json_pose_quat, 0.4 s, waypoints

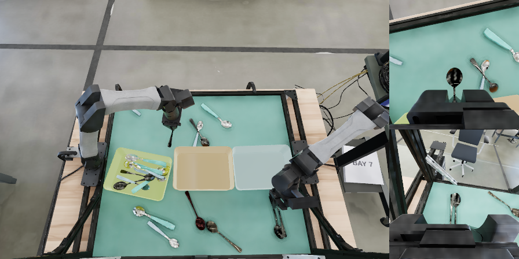R -188 -312 62, -71 1 -70, -10 99 12, 50. L 140 119 87, 20 -3 -98, -18 -98 -1, 3. Camera -297 19 1019, 42 0 -91, -1 -100 -1
{"right": {"position": [-0.188, -0.312, 0.062], "rotation": [0.386, 0.069, -0.919, -0.034], "gripper": 0.050}, "left": {"position": [0.140, 0.119, 0.087], "rotation": [0.005, 0.990, -0.093, 0.103], "gripper": 0.003}}

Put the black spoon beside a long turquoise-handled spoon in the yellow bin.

{"right": {"position": [-0.214, -0.309, 0.022], "rotation": [0.364, 0.044, -0.930, 0.006]}, "left": {"position": [0.081, 0.160, 0.115], "rotation": [0.019, 0.971, -0.220, 0.097], "gripper": 0.000}}
